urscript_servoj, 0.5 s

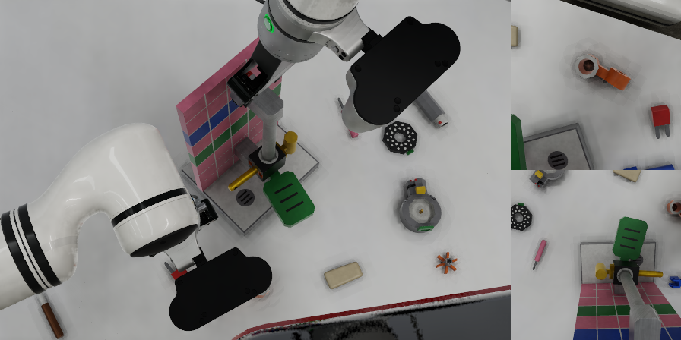R joints 81 98 -116 -70 63 92 -151, 400 3 283, 21 15 -97, -57 82 0, 35. L joints -50 -104 138 91 -38 -83 87, 309 111 105, 20 0 -98, -36 93 -7, 26. Camera 100 55 831, 35 -6 -93, -16 -99 0
servoj([1.4088, 1.7105, -2.0263, -1.2288, 1.1031, 1.6019, -2.6307]) # right
rq_move(113) # right
servoj([-0.8670, -1.8148, 2.4086, 1.5892, -0.6626, -1.4499, 1.5105]) # left
rq_move(147) # left

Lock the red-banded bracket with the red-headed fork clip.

rq_move(109) # right
servoj([-0.8531, -1.8058, 2.3843, 1.5234, -0.7161, -1.4282, 1.5468]) # left
rq_move(144) # left
